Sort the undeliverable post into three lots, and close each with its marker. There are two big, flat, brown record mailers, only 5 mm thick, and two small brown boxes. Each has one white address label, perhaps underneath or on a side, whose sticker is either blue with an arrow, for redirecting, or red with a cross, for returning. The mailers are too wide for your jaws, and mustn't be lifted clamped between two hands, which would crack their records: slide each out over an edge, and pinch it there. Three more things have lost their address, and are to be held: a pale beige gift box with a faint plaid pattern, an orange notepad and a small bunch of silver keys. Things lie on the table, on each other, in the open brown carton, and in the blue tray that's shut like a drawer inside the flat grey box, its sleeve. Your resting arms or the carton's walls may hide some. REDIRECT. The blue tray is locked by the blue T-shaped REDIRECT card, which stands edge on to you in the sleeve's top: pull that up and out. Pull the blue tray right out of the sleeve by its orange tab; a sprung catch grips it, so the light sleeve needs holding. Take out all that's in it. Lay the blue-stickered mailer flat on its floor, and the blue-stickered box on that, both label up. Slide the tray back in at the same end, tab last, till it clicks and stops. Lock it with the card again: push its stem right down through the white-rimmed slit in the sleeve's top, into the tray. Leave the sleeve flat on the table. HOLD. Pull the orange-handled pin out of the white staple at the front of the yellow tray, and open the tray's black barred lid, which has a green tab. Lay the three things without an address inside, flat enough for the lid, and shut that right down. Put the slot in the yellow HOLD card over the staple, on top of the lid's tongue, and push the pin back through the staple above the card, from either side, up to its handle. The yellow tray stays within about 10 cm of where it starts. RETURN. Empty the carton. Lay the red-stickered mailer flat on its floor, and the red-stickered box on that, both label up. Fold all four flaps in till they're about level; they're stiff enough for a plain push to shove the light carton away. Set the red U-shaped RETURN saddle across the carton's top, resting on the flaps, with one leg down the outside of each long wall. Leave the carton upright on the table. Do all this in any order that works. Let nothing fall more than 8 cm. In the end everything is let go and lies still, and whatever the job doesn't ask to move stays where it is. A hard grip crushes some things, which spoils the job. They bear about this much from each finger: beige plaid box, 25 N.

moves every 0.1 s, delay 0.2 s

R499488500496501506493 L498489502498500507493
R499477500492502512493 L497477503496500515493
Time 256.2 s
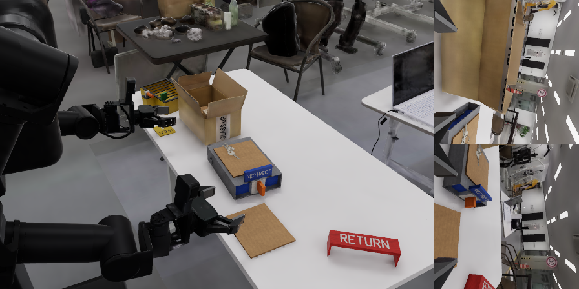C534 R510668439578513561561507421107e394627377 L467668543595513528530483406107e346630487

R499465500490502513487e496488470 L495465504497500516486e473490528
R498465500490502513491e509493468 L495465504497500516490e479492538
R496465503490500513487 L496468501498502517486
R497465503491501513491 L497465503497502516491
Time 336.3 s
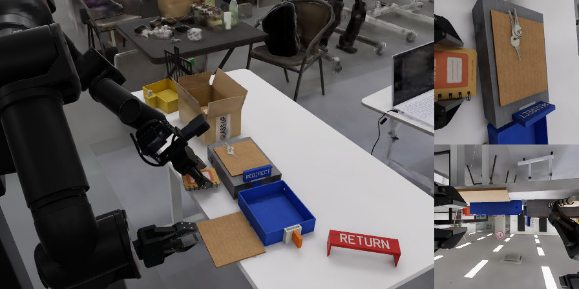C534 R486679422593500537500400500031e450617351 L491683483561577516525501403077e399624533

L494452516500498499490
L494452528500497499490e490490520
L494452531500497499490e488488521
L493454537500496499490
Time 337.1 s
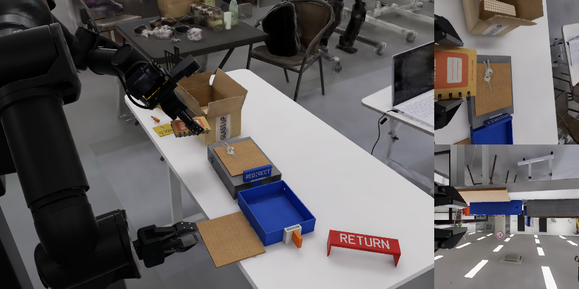C534 R486679422593500537500400500031e450617351 L484649503561577519531500405077e392614549

L492491532500496499490
L491495535500497499490
L489499538501496500490
L494499523
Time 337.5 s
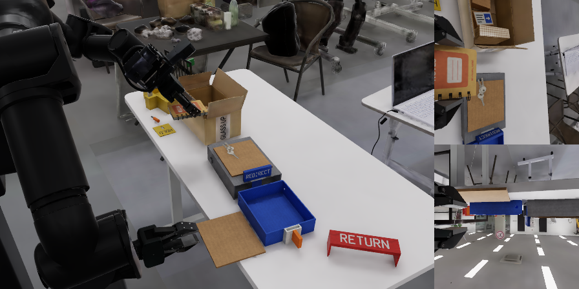C534 R486679422593500537500400500031e450617351 L481645516560577522535500406077e385607556

L493500522500498500490
L491501528499498500490
L489500539501496500490
L492500524501497501490
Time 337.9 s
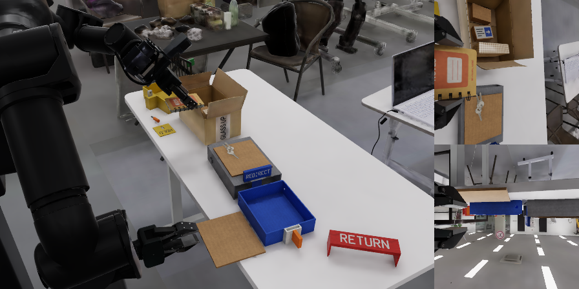C534 R486679422593500537500400500031e450617351 L478645527560577524538500408077e378601561

L492500524500497501490
L492501529500497500490
L490500539501496500490
L492501524
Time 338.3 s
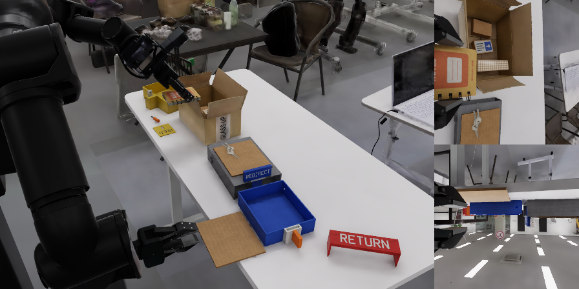C534 R486679422593500537500400500031e450617351 L476645536558577526541500409077e372596564

L492500525501497500490
L491501529500497500490
L489500538501496500490
L492501525
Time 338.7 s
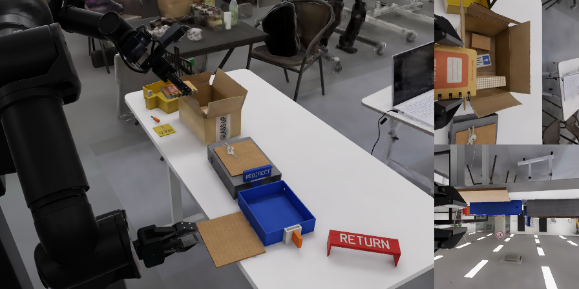C534 R486679422593500537500400500031e450617351 L472645549558577529545500411077e366588567

L492501525500497501490
L491501530500497501490
L490499539501496500490
L493500524
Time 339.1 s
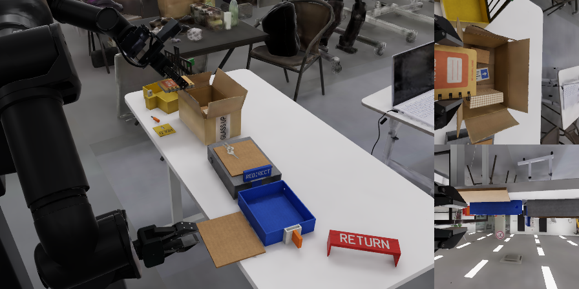C534 R486679422593500537500400500031e450617351 L469645560556577531549500413077e361581568

L492501524501497501490
L491501530500497500490
L489500539500496500490
L492500525501497501490
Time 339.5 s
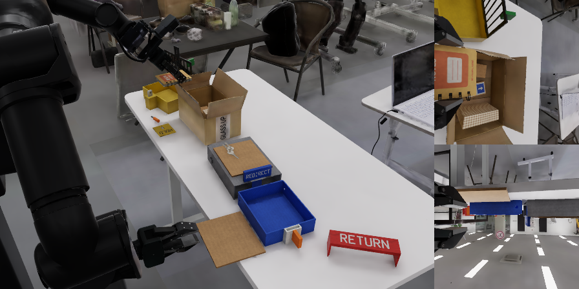C534 R486679422593500537500400500031e450617351 L466645570555577533551500414077e358576569

L492500524501497501490
L491501529500497500490
L488501539501496500490
L492501524
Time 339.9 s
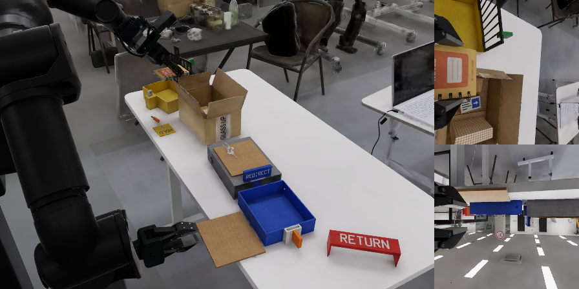C534 R486679422593500537500400500031e450617351 L463644583554577535555500416077e356571569

L492506523500497501490
L491510528500497500490
L489511533500496501490
L490518528500497501490
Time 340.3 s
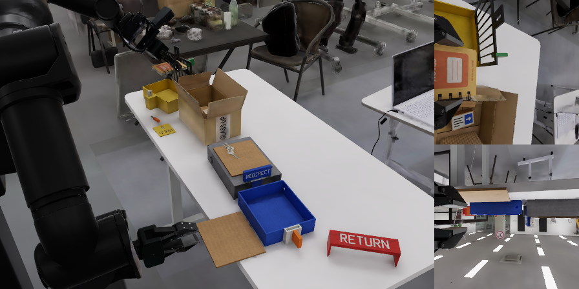C534 R486679422593500537500400500031e450617351 L460646594553576537558499419077e355568569

L492524526500498500490
L491529522500498501490
L491531521500497501490
L493532520
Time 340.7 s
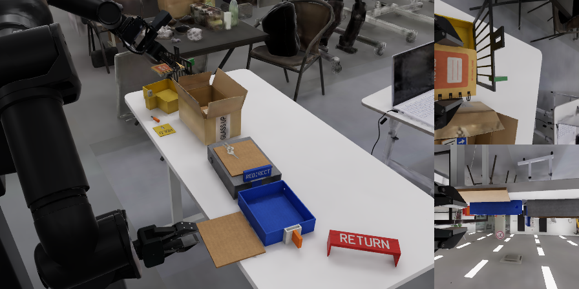C534 R486679422593500537500400500031e450617351 L456653605551576540561500421077e356571569

L493532518500498501490
L495522512
L496518509
L497517510499499500490
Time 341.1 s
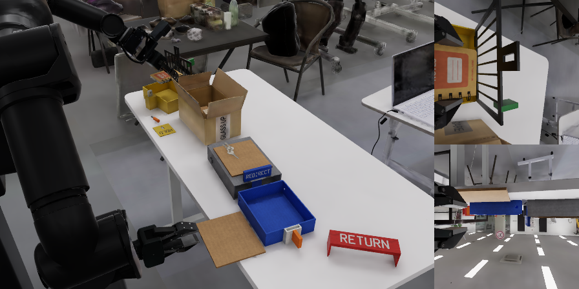C534 R486679422593500537500400500031e450617351 L454664612550577541563501422077e358578568

L496517509e502517496
L497514507e501515496
L497511505500498500490
L498509504
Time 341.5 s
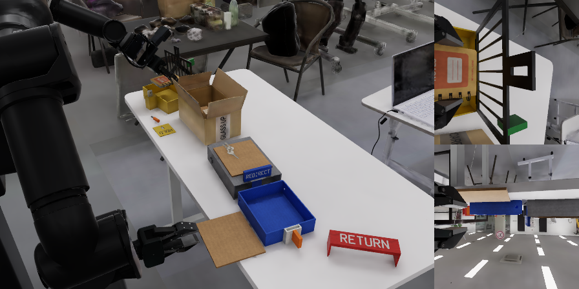C534 R486679422593500537500400500031e450617351 L453670616550577541564500423077e359582567

L499508503
L498507504
L499507504
L499508504
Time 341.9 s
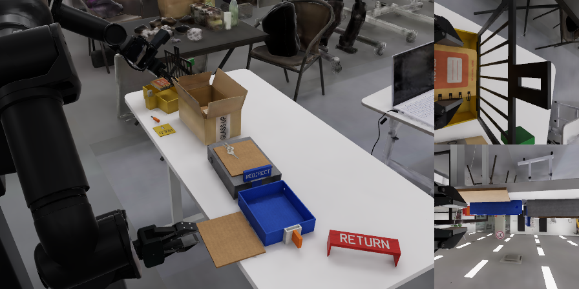C534 R486679422593500537500400500031e450617351 L452672618549577542565500424077e360585567

L500505502
L500503500
hold
hold
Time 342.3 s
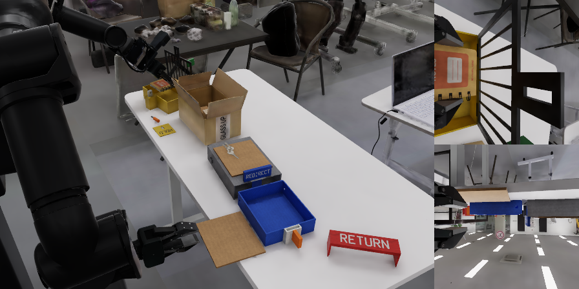C534 R486679422593500537500400500031e450617351 L452674619549577542565500424077e360587566

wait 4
L500512499501499499490
L500522499
L498524497
L498519499
L500515500
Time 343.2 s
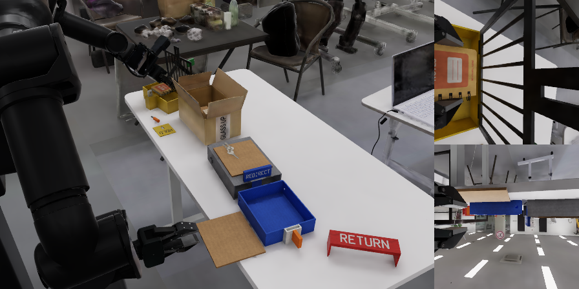C534 R486679422593500537500400500031e450617351 L452681619549576543565500424077e362591565

L500513499
L501509500
L500508501
L500507500
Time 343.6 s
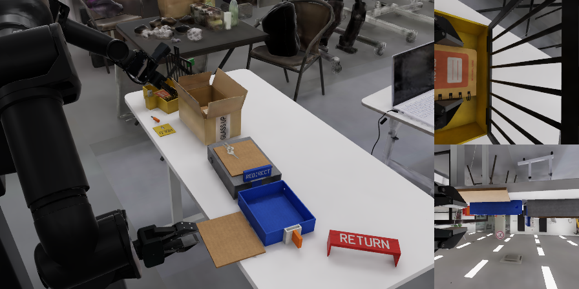C534 R486679422593500537500400500031e450617351 L452686619549576543565501424077e363594564

L500507500
L501507500
L501506500
L501503500500500499514
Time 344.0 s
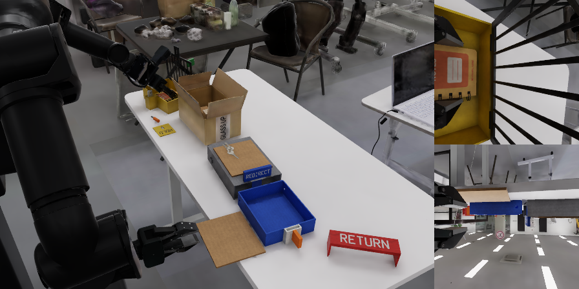C534 R486679422593500537500400500031e450617351 L452689619549576543565501424077e364596563

L500501500501500499512
L499501500500500500510
L498502499
hold
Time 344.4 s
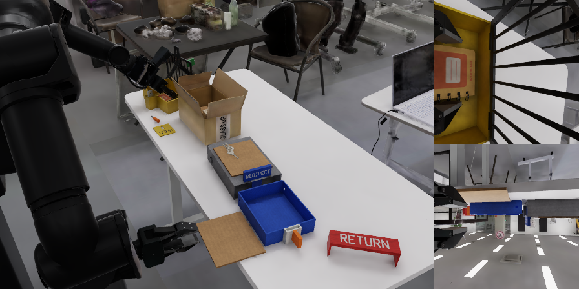C534 R486679422593500537500400500031e450617351 L452689619550575543565500424088e365597563

hold
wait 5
L495487496
L490474491
L491459487500499500500
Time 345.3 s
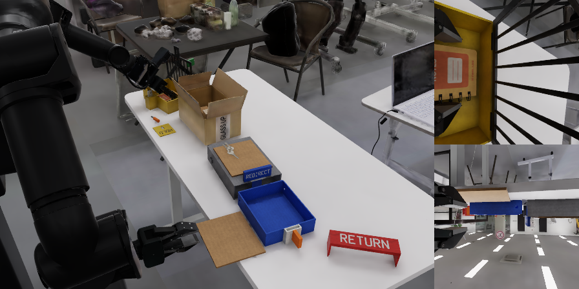C534 R486679422593500537500400500031e450617351 L452688617549576542566500424088e363594564

L495453481499499501500
L505448477498498501495
L512446476497496502495
L517446475496496502492
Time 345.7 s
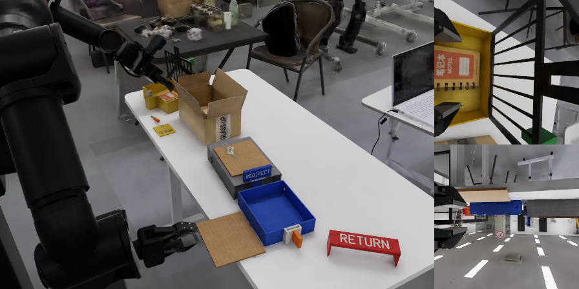C534 R486679422593500537500400500031e450617351 L449671611547577543568499427087e357582567

L519443476497496500494
L521451472497495500491
L523460467495495501493
L525476464494495501487
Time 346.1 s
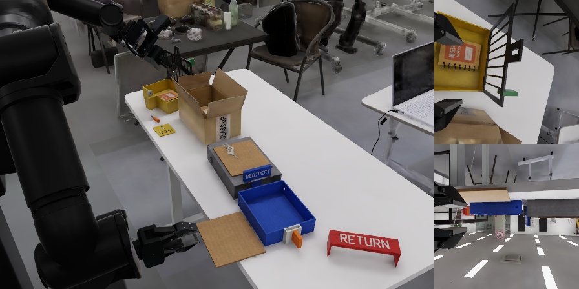C534 R486679422593500537500400500031e450617351 L454653602541581542574498432080e356574569

L525487467495494501489
L523494466494494501493
L516495478496497500500
L516496479496496500490e515524494
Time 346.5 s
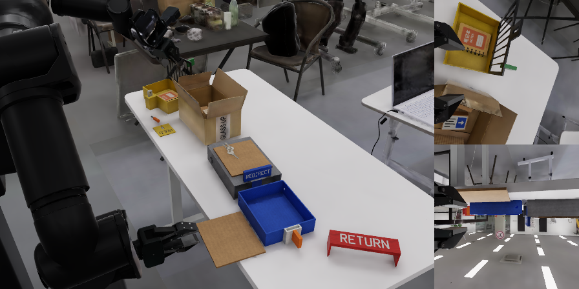C534 R486679422593500537500400500031e450617351 L463646586533586538581496441066e362582568

L517498473496494501490e521529492
L522499465494494501493
L516498476496496500500
L516498476495496500491
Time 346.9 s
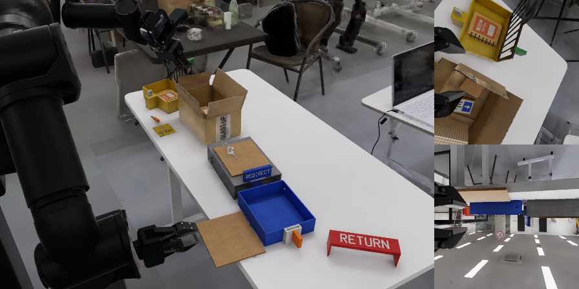C534 R486679422593500537500400500031e450617351 L468645576528589536585495448057e370592565

L516499472495494502491
L521499465494494502493e530512493
L516499476496496501500e522501499
L515498478497496501493
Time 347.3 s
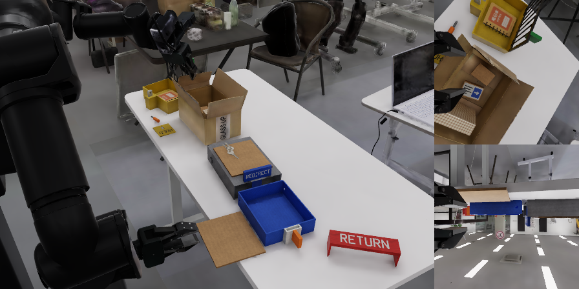C534 R486679422593500537500400500031e450617351 L475645565523592531589493455049e379598563

L517499473496494502493
L520498467495495502495
L515496479497497501500
L515497479497496501494
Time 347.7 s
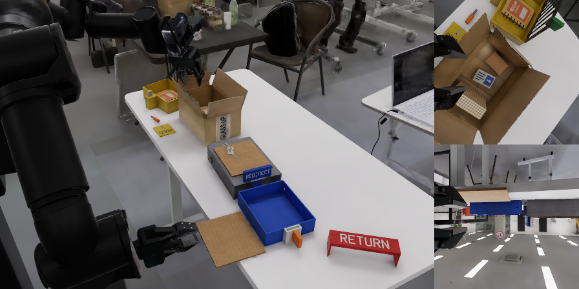C534 R486679422593500537500400500031e450617351 L481645554518595526593492463043e389595564

L516499473496494502494e533481499
L520498468496495503495e538481496
L515496480498496502500
L515497479498496501494
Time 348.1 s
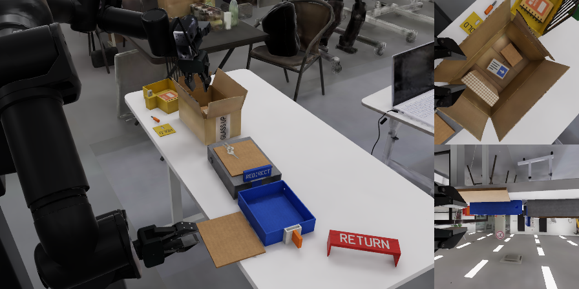C534 R486679422593500537500400500031e450617351 L487645544513597521595493471038e400590563

L516500473496494502494
L520499466495494502500
L515498478497496501500
L514501478497496501495
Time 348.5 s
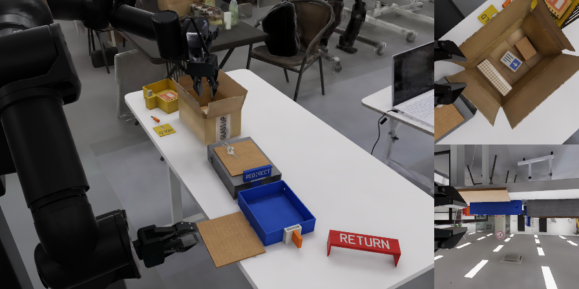C534 R486679422593500537500400500031e450617351 L493645533509598516598494479032e411587559

L515505474495494502495e526494484
L518507467494494503500e530494480
L513502482498496501500
L512509483498497501500
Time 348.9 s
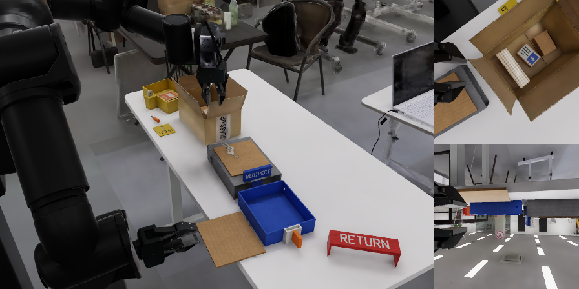C534 R486679422593500537500400500031e450617351 L499647523505599509599496487028e421586553

L513517479497495502500
L513521473496495502500e521502478
L509515482497497501500e515497486
L508511489499498501500
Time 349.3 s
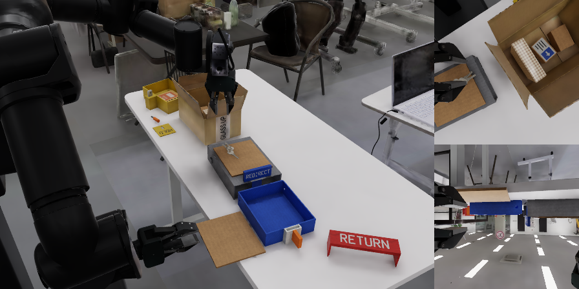C534 R486679422593500537500400500031e450617351 L503651516503600506600497492028e427587547

L509511489498497501500
L507513487498497501500
L505511490
L504508491499498501500
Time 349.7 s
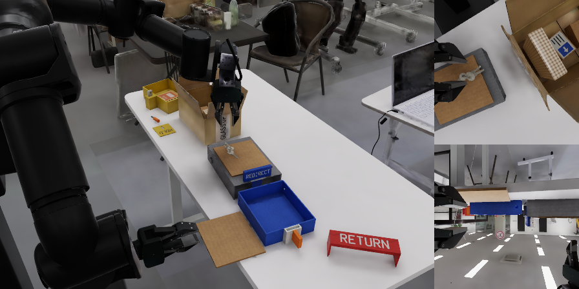C534 R486679422593500537500400500031e450617351 L507657510501600503600499496028e432588541

L503507493
L503506494498499500500
L503505494
L503505494499499500500
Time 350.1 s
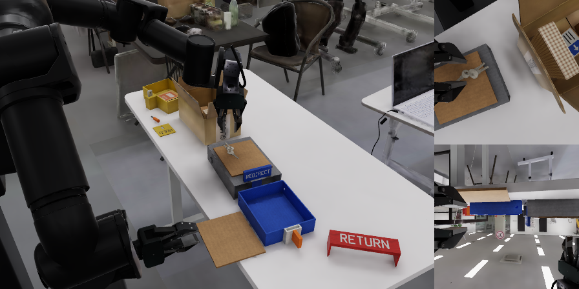C534 R486679422593500537500400500031e450617351 L508660507501600501600499498028e434589537

L503505494
L502504496499499501500
L501502498
hold
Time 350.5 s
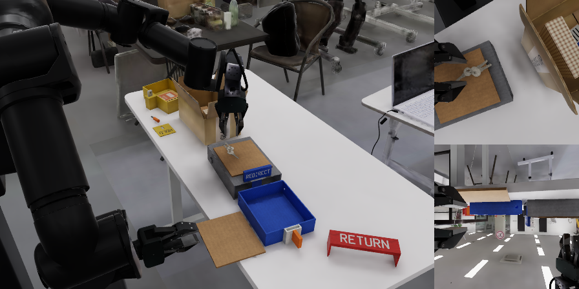C534 R486679422593500537500400500031e450617351 L509662505500600500600500499028e435590536

hold
hold
L499511498
L499520497500502500500
L497521497
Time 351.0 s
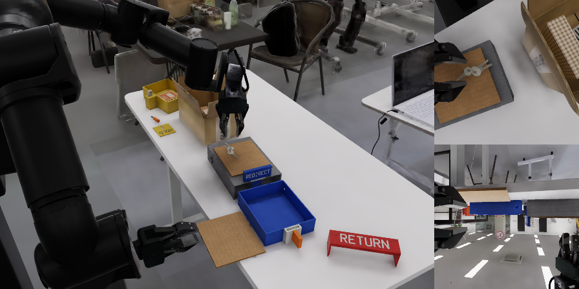C534 R486679422593500537500400500031e450617351 L510663505500600500600500500028e435591535

L498517499
L500514501
L500512501
L499510501e497510496
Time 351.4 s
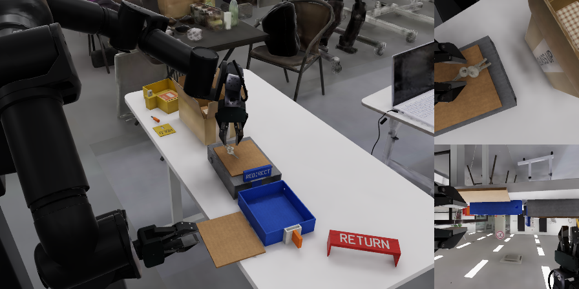C534 R486679422593500537500400500031e450617351 L509670504500600500600500498028e435594533

L499509500e497510496
L499508499
L500507500
L501507501
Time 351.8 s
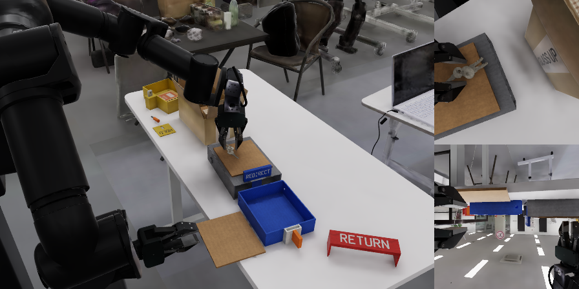C534 R486679422593500537500400500031e450617351 L509674504500600500600500498028e434597531

L500506500
L500503500
hold
L501500501500500500473
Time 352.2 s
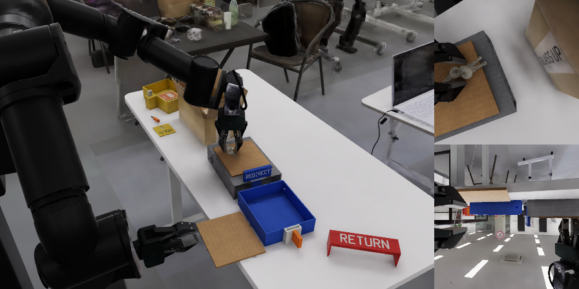C534 R486679422593500537500400500031e450617351 L509676504500600500600500498028e434597531

L501500501500500500473
L500500501500500499483
hold
hold
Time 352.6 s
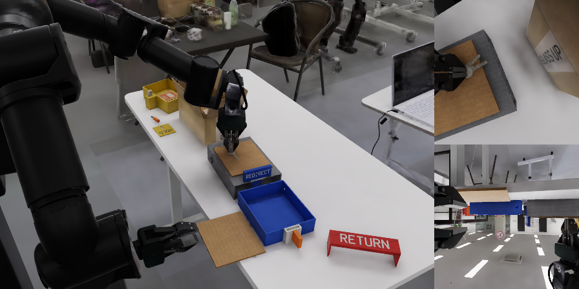C534 R486679422593500537500400500031e450617351 L509675504500600499600500498002e434597531

hold
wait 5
L500489500
L500478500
L494461505502503497499
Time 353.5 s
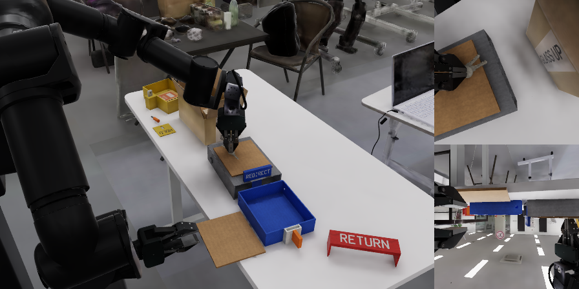C534 R486679422593500537500400500031e450617351 L508675504500600500600500498002e433597533

L487451510504505493499
L480448515505506491499
L476449515506507491499
L475452518506507491499e478467538
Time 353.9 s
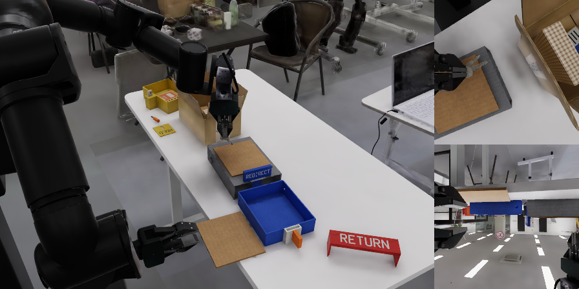C534 R486679422593500537500400500031e450617351 L503662507504600503600496494002e429592541

L475455519506508491499e476464536
L476467524507509492499
L478479525507510494499
L480487523506509496499
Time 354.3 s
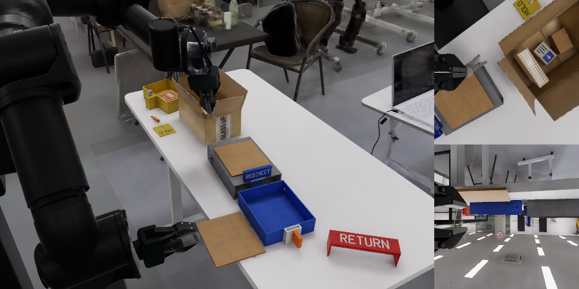C534 R486679422593500537500400500031e450617351 L491643516518598512597484482002e418581557

L481490525505509495499e470477521
L480494527506510495499e466478520
L478495531507510495499
L487497518504506497499
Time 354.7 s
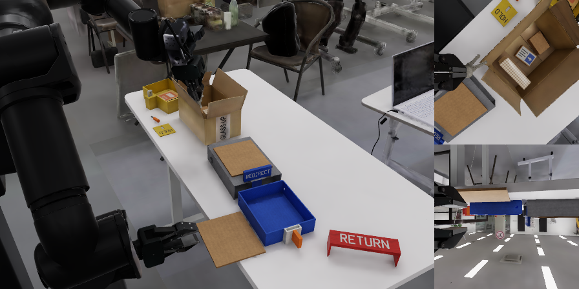C534 R486679422593500537500400500031e450617351 L482641526526595517593481467002e405575565

L487497518504506498499
L485496523505510496499
L479497531506509495499
L487497520504505497499
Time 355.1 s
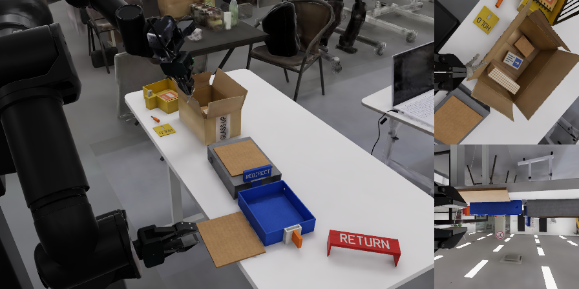C534 R486679422593500537500400500031e450617351 L476641535532593520587479455002e392571570

L488497519503505499499
L488496525504509498499
L484496534505509498499
L491496523503504499499
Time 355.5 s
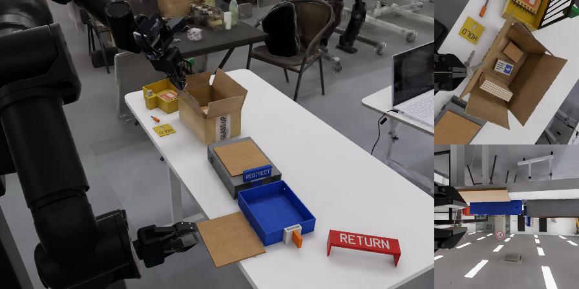C534 R486679422593500537500400500031e450617351 L469641544537591521581480445002e379569572

L494496523501503501499
L493496528501507502499
L491495539503507503499
L496494525502504501499
